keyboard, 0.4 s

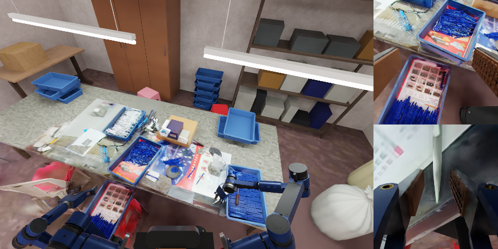R 279 1277 462, -12 99 -6, 50 1 -86, 30. L -544 962 414, 6 64 77, 99 -11 1, 75. Camera 1298, 2 71 71, 100 -3 0

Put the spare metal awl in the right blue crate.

R> a1 f4 x30
